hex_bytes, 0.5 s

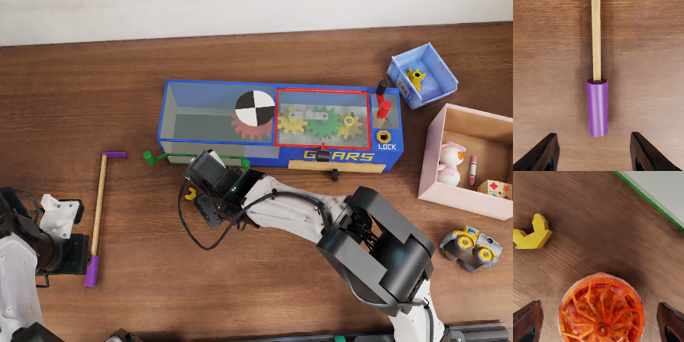R -86 858 285, -24 91 33, 80 0 60, 74. L -350 796 146, 0 99 11, 100 0 2, 45. Camera 885, -1 93 37, 100 1 0

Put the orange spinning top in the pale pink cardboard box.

8257CA73780381C8019BC800800800800800800899
